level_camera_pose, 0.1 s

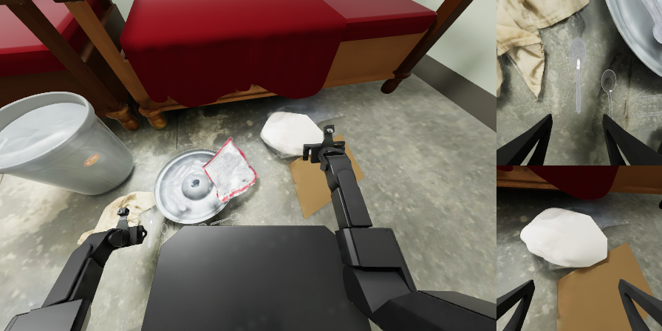R 287 520 385, 7 54 84, 99 -14 1, 99. L -454 712 69, -3 98 20, 99 -1 17, 59. Base. Camera 815, 0 87 49, 100 -1 0
R572630346507554584599486501099 L386678267497598520599499517059 B500500500

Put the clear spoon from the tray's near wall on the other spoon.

done
